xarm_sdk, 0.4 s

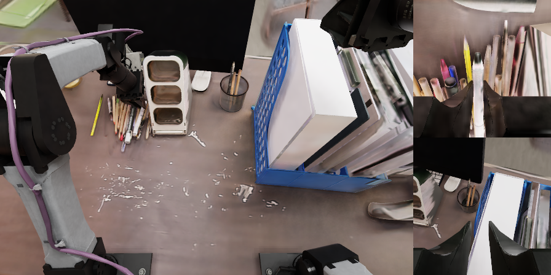R 318 -173 405, 93 17 -34, 18 -98 0, 20. L 471 216 25, 31 -16 -94, -5 -99 15, 11. Camera 55 -1 557, 48 0 -88, 0 -100 0
right.set_servo_cartesian([317.6, -173.1, 404.9, 179.6, -70.3, 10.6])
right.set_gripper_position(199)
left.set_servo_cartesian([470.6, 215.7, 24.7, 170.9, -18.2, 0.0])
left.set_gripper_position(110)

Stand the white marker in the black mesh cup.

right.set_servo_cartesian([317.5, -173.0, 405.0, 179.6, -70.4, 10.5])
right.set_gripper_position(206)
left.set_servo_cartesian([486.9, 221.8, 61.1, 171.4, -22.5, -0.1])
left.set_gripper_position(0)
